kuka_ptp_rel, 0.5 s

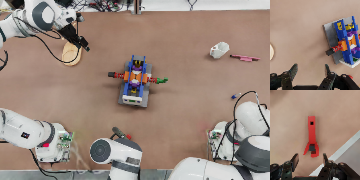R joints -38 -45 126 -97 40 120 118, -97 135 140, -1 0 -100, -68 -73 1, 59. L joints -23 -7 5 -130 -24 120 24, 444 309 271, -12 -33 -94, -46 -82 35, 67. Camera -86 22 1039, 34 0 -94, -1 -100 0

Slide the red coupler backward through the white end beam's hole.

R: PTP_REL {A1 -2.57, A2 -3.62, A3 3.85, A4 -0.32, A5 3.27, A6 4.32, A7 -1.34}
L: PTP_REL {A1 0.00, A2 0.12, A3 0.00, A4 0.00, A5 0.00, A6 0.04, A7 0.00}
L: GRIP(66.9)
